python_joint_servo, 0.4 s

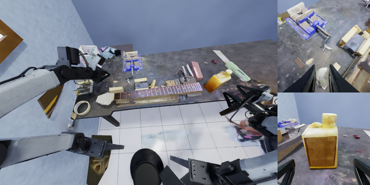R joints -40 128 46 73 -76 -9, 401 -439 81, 81 58 -4, 58 -81 0, 97. L joints 5 79 53 -22 28 25, 371 265 170, 63 -41 -66, -52 -85 3, 23. Camera 46 -13 564, 49 16 -86, 18 -98 -8
right.servo_j([-0.705, 2.240, 0.797, 1.277, -1.326, -0.161])
right.gripper.move(0.097)
left.servo_j([0.089, 1.381, 0.932, -0.391, 0.482, 0.434])
left.gripper.move(0.023)

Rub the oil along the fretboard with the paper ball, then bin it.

right.gripper.move(0.098)
left.servo_j([0.137, 1.499, 1.148, -0.405, 0.400, 0.342])
left.gripper.move(0.017)
